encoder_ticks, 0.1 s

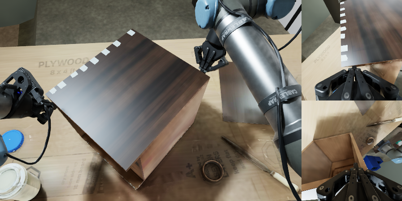R joints -77 -115 -61 -117 117 63, 555 -187 323, -44 34 -83, -78 -60 17, 0. L joints -57 -70 -116 -72 62 85, 470 299 319, 41 -32 -85, -79 -59 -15, 1. Camera 124 16 902, 51 -4 -86, -7 -100 0
1174,744,1349,720,3381,2769,0,1401,1251,732,1224,2751,3016,1

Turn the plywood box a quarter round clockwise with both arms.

1176,745,1351,712,3380,2775,0,1400,1247,739,1222,2746,3024,0
